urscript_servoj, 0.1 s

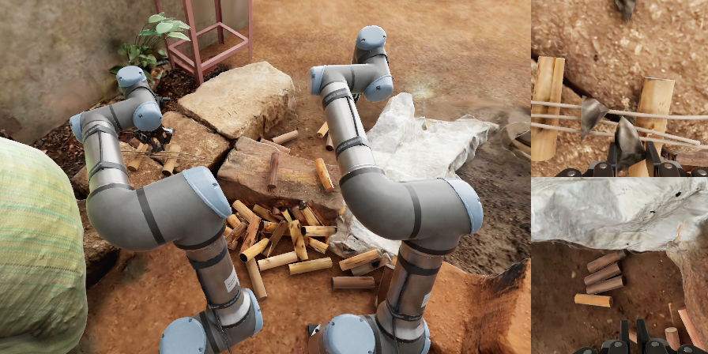R joints -86 -115 -63 -78 81 127, 744 -332 348, 25 -14 -96, -79 55 -28, 11. L joints -64 -112 -80 -78 90 25, 638 373 231, 1 -1 -100, 1 -100 1, 29. Camera -103 31 1100, 57 -4 -82, -3 -100 3
servoj([-1.4959, -2.0073, -1.0997, -1.3565, 1.4162, 2.2218]) # right
rq_move(224) # right
servoj([-1.1140, -1.9567, -1.3913, -1.3635, 1.5683, 0.4411]) # left
rq_move(172) # left

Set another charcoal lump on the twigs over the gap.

rq_move(225) # right
servoj([-1.1149, -1.9730, -1.4231, -1.3194, 1.5686, 0.4402]) # left
rq_move(255) # left
